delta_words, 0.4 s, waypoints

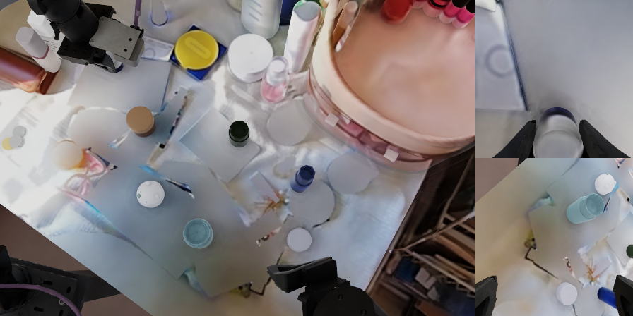R 54 542 -47, -54 80 26, -10 -36 93, 87. L -225 677 363, 24 97 -8, -30 0 -95, 30. Camera 704, 0 97 26, 100 0 0

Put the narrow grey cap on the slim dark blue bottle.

R down 1 tipaway 0 open 1 L right 4 up 22 near 9 tipaway 0 close 30
